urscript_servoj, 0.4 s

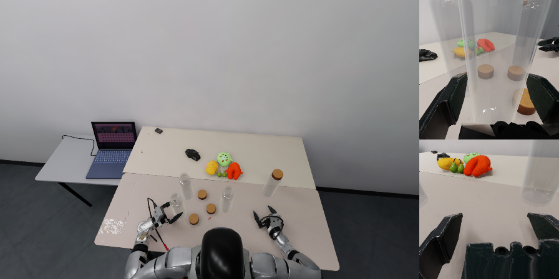R joints 8 -78 47 -1 59 -44 -1, 270 -218 34, 89 39 -24, 40 -92 -2, 81. L joints 17 60 -2 4 -60 -24 -58, 234 207 103, 63 -78 -3, -78 -63 1, 63. Camera -86 37 1017, 64 3 -77, 6 -100 0
servoj([0.1431, -1.3544, 0.8116, -0.0219, 1.0359, -0.7656, -0.0134]) # right
rq_move(2) # right
servoj([0.2926, 1.0415, -0.0322, 0.0667, -1.0475, -0.4187, -1.0192]) # left
rq_move(60) # left

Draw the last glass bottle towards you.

servoj([0.1246, -1.3418, 0.7599, 0.1197, 1.1848, -0.8003, 0.0792]) # right
rq_move(1) # right
rq_move(187) # left
